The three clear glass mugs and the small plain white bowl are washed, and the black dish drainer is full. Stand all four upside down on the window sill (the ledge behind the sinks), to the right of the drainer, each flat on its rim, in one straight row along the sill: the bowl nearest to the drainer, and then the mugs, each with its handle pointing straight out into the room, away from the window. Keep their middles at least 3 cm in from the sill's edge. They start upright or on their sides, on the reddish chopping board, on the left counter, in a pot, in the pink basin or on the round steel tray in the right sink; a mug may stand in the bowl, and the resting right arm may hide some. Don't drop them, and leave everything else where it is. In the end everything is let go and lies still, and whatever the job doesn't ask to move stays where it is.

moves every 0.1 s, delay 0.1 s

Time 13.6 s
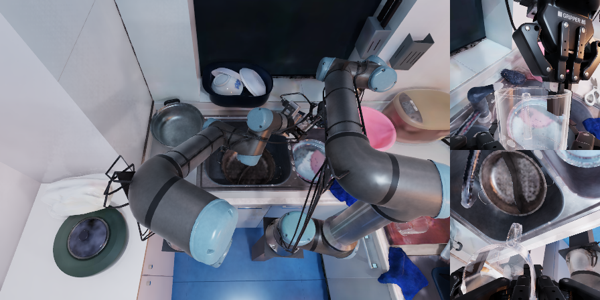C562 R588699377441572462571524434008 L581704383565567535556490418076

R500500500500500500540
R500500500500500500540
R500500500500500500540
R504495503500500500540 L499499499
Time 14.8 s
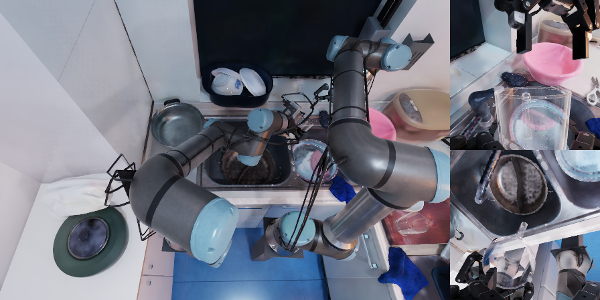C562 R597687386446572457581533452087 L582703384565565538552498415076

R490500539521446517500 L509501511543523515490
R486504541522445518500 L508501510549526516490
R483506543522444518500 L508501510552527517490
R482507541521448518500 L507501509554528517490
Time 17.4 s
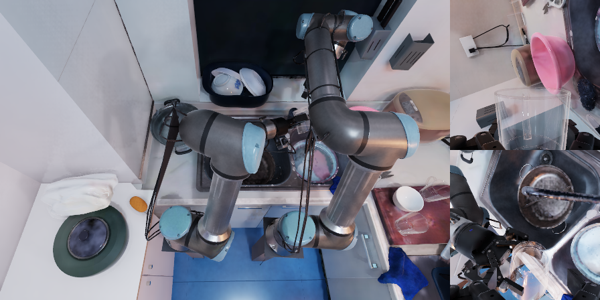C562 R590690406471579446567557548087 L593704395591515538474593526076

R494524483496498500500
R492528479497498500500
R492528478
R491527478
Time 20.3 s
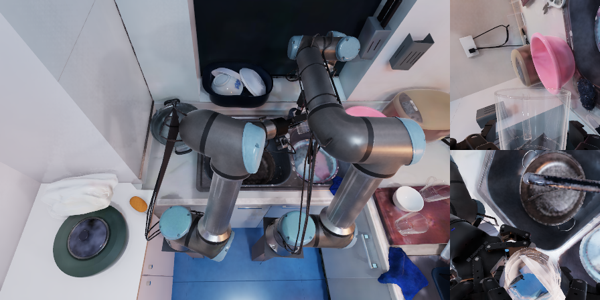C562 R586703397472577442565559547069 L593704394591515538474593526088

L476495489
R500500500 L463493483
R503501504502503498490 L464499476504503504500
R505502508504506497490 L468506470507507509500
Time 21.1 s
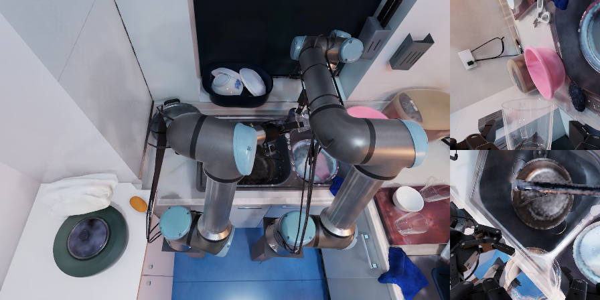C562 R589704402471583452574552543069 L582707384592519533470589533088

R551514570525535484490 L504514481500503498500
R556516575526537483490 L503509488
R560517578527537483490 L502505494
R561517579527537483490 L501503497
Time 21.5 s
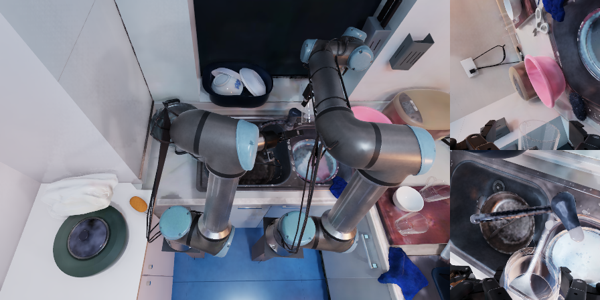C562 R600708416472593475589535530069 L583710380593517531472590534088

R563518579527537483490 L500502498
R563519579527537483490
R564520579527537483490
R564520578527536483490
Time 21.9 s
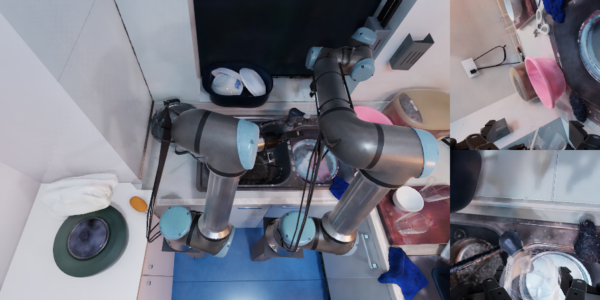C562 R617713437486599506599514503069 L583710379594517531472590534088

R565521577527536483490
R565521576527536483490
R565522575527537483490
R565523574528537483490
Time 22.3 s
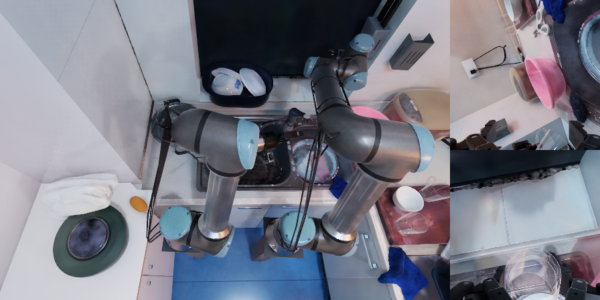C562 R631717453504596526598502479069 L583711379594517531472590534088

R562523571528537483490
R559523568528536483490
R553521559526534485490
R547519552524531486490
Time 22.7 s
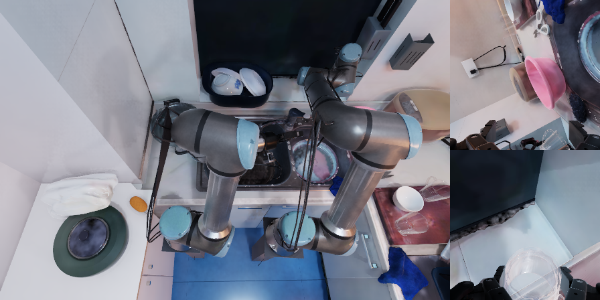C562 R649724472532585543585495447069 L583711379594517531472590534088

R539517543522529487490
R533516536521526487490
R525518526517522489490
R518520518514518491490
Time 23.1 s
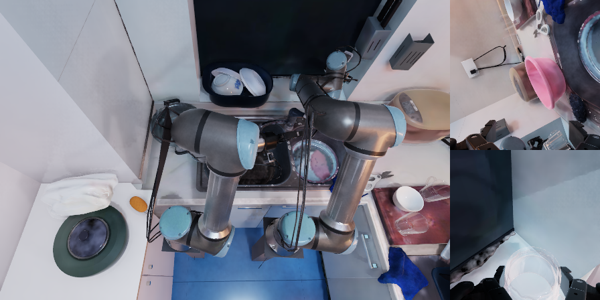C562 R658727481549573547571497430069 L583711379594517531472590534088

R511519511510512494490
R506518506506507497490
R503513503503504498490
R501509502
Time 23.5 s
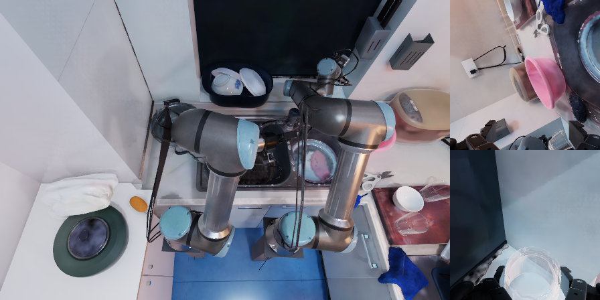C562 R661732484559566547562499422069 L583711379594517531472590534088

R501505501
R501503500
hold
hold
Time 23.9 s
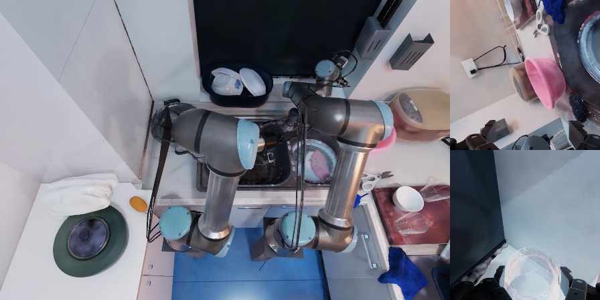C562 R661733484560565546562499421069 L583711379594517531472590534088

hold
R500501500
R500502500
R500503500
R500504500
R500505500
R500505500
R500505500
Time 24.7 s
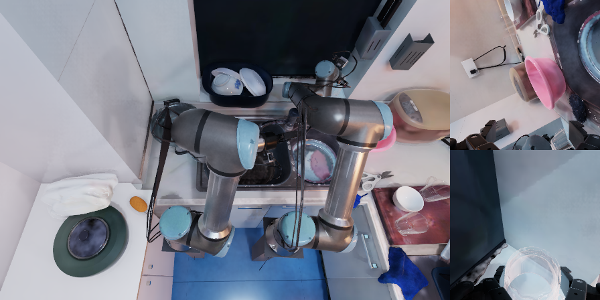C562 R661734484560565546561500421069 L583711379594517531472590534088

R500504500
R500504500
R500504500
R500505500
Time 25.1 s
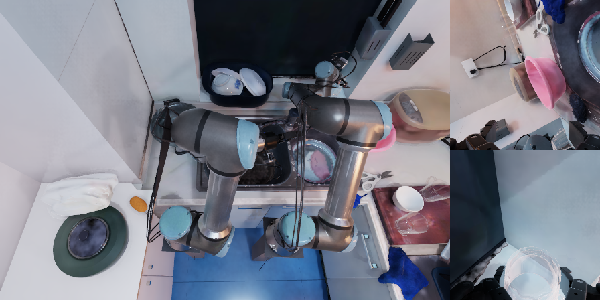C562 R661735484560565546561500421069 L583711379594517531472590534088

R500505499
R500505499
R500505499
R500505499
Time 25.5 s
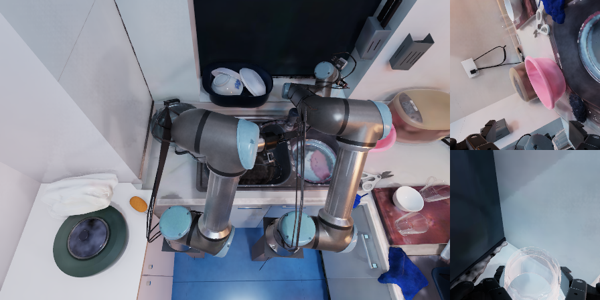C562 R661736484560565546561500421069 L583711379594517531472590534088

R500504500
R500504500
R500504500
R500504500
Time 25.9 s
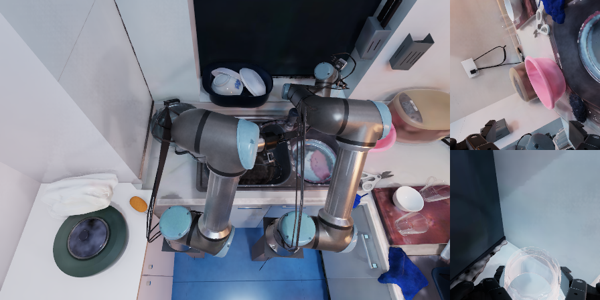C562 R661737484560565546561500421069 L583711379594517531472590534088

R500504500
R500505500
R500505499
R500500500
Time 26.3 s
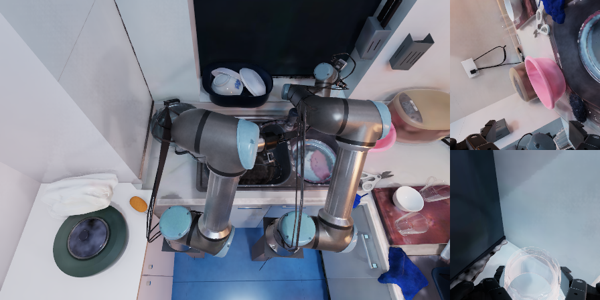C562 R661737485560565547561500421069 L583711379594517531472590534088

hold
R500499500
hold
R500499500500500500514
R500499499500500500512
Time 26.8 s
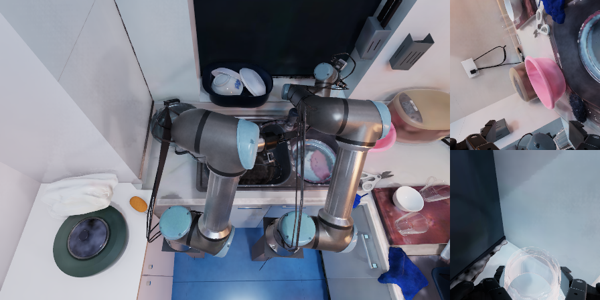C562 R662737485560565546561500421069 L583711379594517531472590534088

R500499499500500500512
R500499500500500500512
R497493497500500500512
R494486495
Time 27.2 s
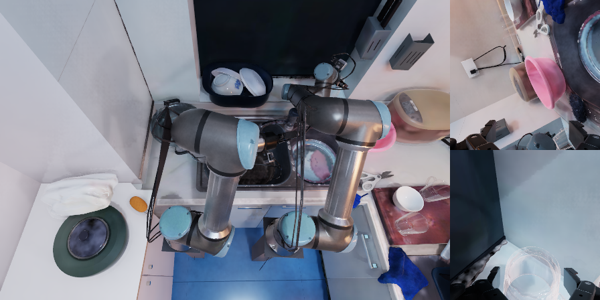C562 R662737485560565546561500421080 L583711379594517531472590534088

R489472485497497500500
R484460476493494500500
R490458453485488501500
R497460433479483502500
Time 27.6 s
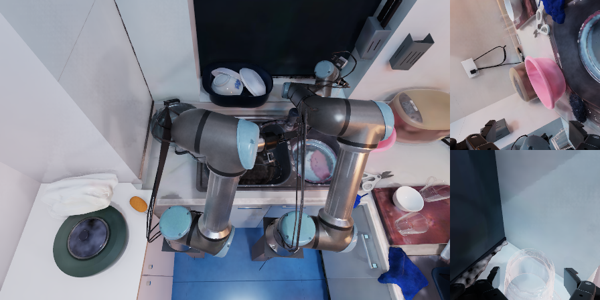C562 R659730481559566546564497423080 L583711379594517531472590534088

R508468414475479502500
R518476401474478503500
R524483394474478503500
R528488391475478504500
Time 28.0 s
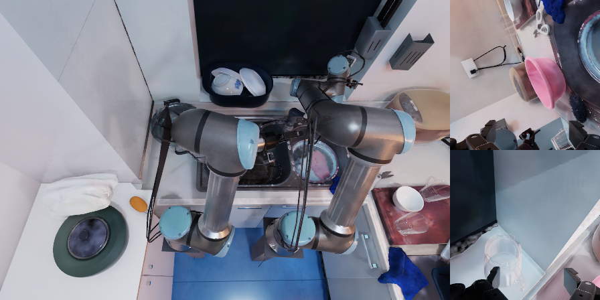C562 R660723464551575541574486434080 L583711379594517531472590534088

R530492389476479504500
R532495388477480504500
R533498388478481505500
R534499388479481505500
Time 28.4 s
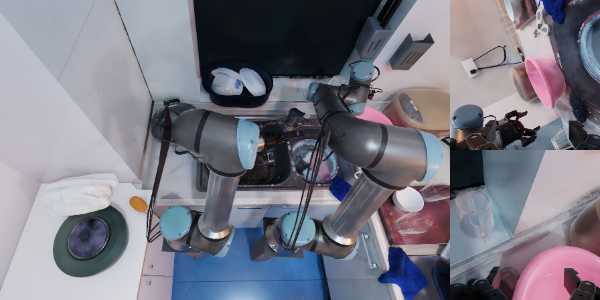C562 R667721434540586532586477455080 L583711379594517531472590534088

R535501388479482506500
R536501389480482506500
R536502389481482506500
R537503389481482507500
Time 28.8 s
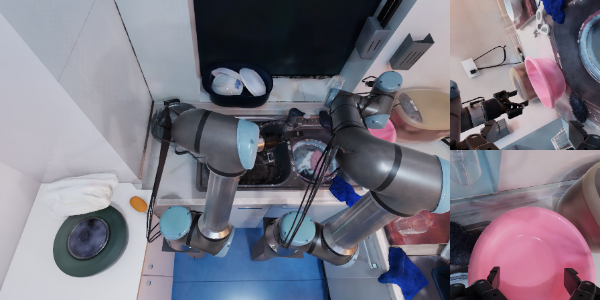C562 R675721408531592522593475472081 L583711379594517531472590534088

R537504389482482507500
R537504389483483507500
R537505389483483508500
R537505390484483508500
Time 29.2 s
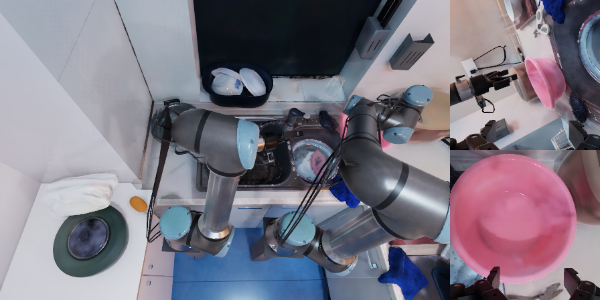C562 R682721384524596513597477488081 L583711379594517531472590534088

R537506390485483508500
R537506390486483509500
R538506391487482509500
R538506391488482510500
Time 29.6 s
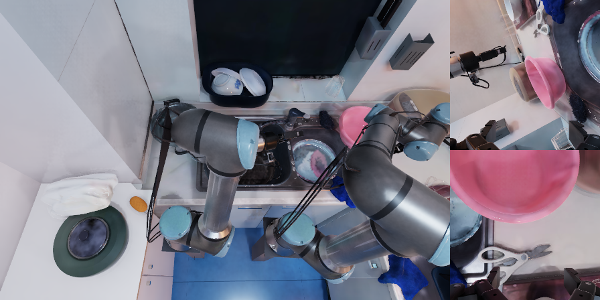C562 R690723358516599504599484504081 L583711379594517531472590534088

R538507392489482510500
R538509392490482511500
R538510393492480512500
R538510394494479513500
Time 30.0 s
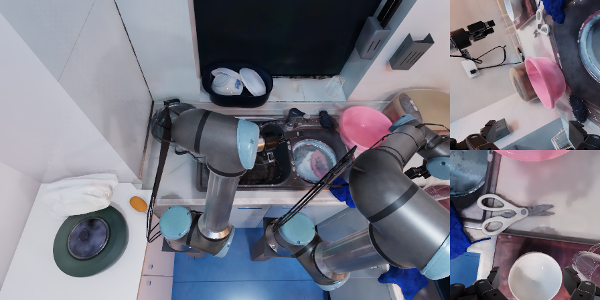C562 R699725331508600496598493520081 L583711379594517531472590534088

R534511404499478513500
R530512414502478514500
R521516437504482511500
R513519458504487508500
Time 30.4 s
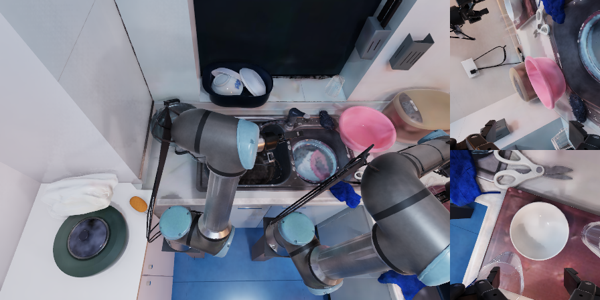C562 R707728306497600495592505539081 L583711379594517531472590534088

R507516476503492505500
R503511488502495503500
R501506494501497502500
R500503497
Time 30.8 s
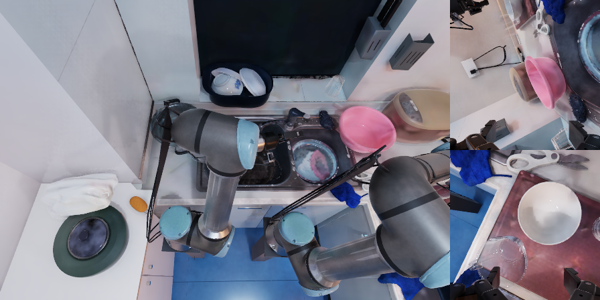C562 R709731300493600497589508545081 L583711379594517531472590534088

R500502499
hold
hold
hold
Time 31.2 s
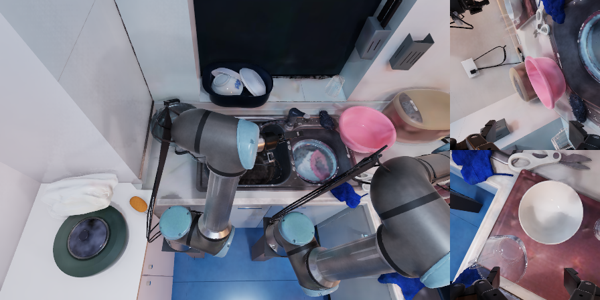C562 R709732300492600497588508546081 L583711379594517531472590534088

hold
R498503499500500500460
R496507498500500500460
R493516498500500500460
R491524497
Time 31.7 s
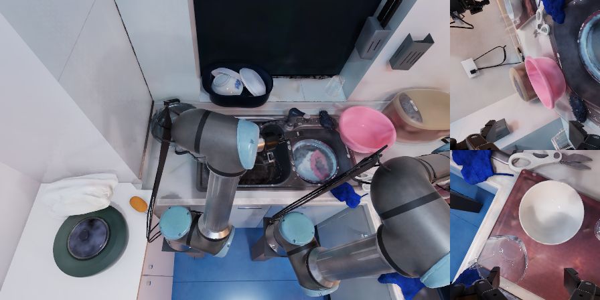C562 R708733299492600497588508546073 L583711379594517531472590534088

R492532497501499500462
R493537498501499500477
R494535499501499500491
R496532499500500500495
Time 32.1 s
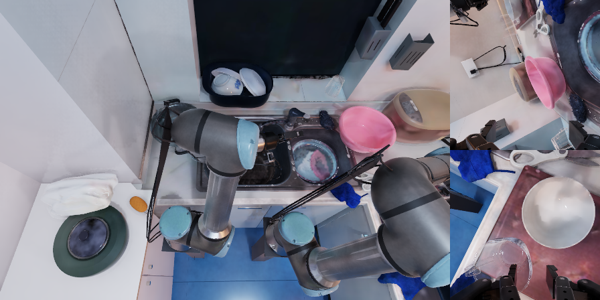C562 R706740299492600498588508547038 L583711379594517531472590534088

R497524499
R498518499
R499511499
R499507500
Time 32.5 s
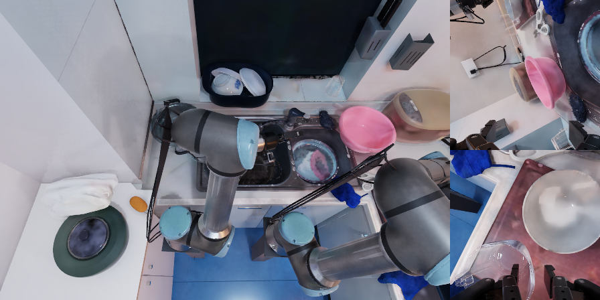C562 R706745299492600498588508547035 L583711379594517531472590534088

R499504500
R499502500
hold
hold
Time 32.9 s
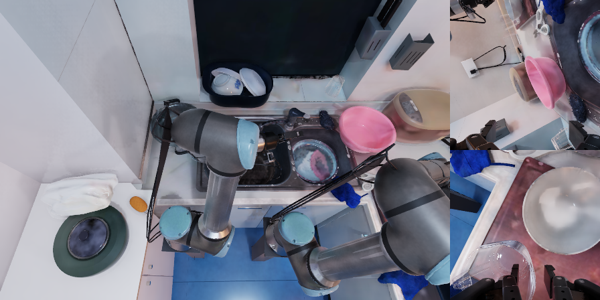C562 R706747299492600497588508547035 L583711379594517531472590534088

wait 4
R501499500500500500464 L503496500502501502500
R501499500500500500464 L505493499504502504500
R501499500500500500464 L510483498512504508500
L515474497520506511500
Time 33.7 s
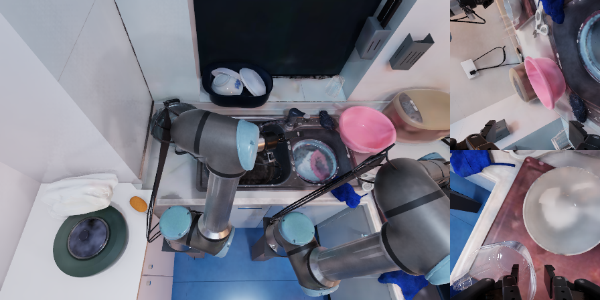C562 R706747299492600497588508547032 L583710379594518530471589535088

R500499500500500500472 L511466494529506510500
R500500500500500500486 L506461490535505508500
R500493500500500500493 L502465490532503504500
R500486500500500500493 L499470490528502502500
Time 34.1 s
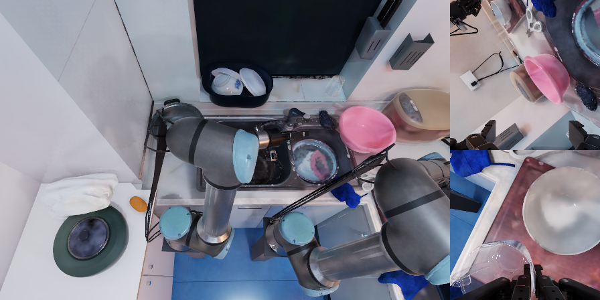C562 R706747299492600497588508547007 L586702377594518530467575557088

R496473504496503500493 L498480493519501500500
R491463508492506501493 L499488495512500500500
R475458522485512502493 L499493497506500500500
R460457534479517502493 L500497498503500500500
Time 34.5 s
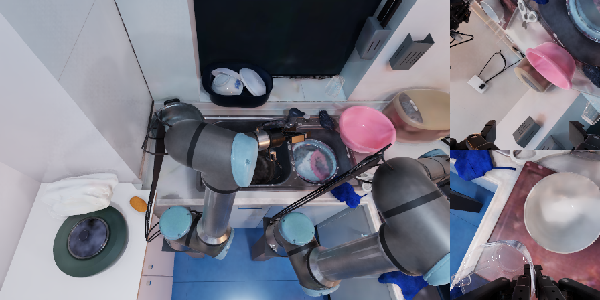C562 R705741300491599495589510544007 L585697376594513532468566568088

R445458545475520502493
R436459553473521502493
R430460557472522501493
R426461560473521501493
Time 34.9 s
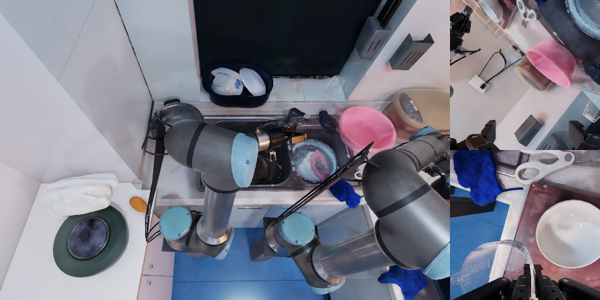C562 R692730312485596475595521525007 L585697376594512532468565569088

R424462561473521501493
R422462562473521501493
R421462563474521500493
R420463564474521500493
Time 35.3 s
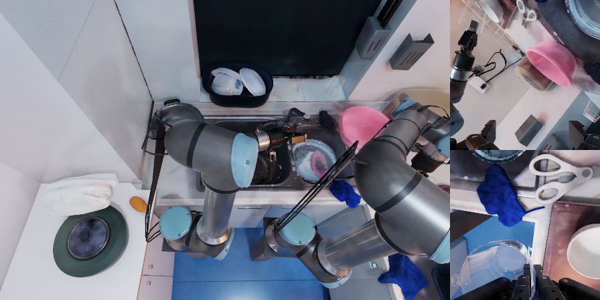C562 R674721328477588458597526502007 L585697375594512532468565569088

R419463565474522500493
R419463565474522500493
R418464566474522500493
R418464566474522500493
